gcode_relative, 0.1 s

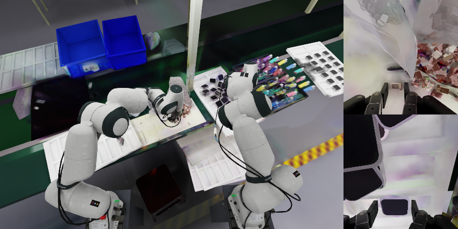R 578 -545 29, -39 -13 -91, 31 -95 0, 58. L 524 -31 19, 0 0 -100, 63 -78 0, 30. Camera -104 3 1147, 52 0 -86, -4 -100 -2

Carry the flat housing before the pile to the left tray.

T1 G91 G1 X0.0 Y0.0 Z0.0 A0.1 B0.0 C-0.2 S58.2
T2 G91 G1 X-0.1 Y0.2 Z0.4 A0.0 B0.0 C0.0 S30.4
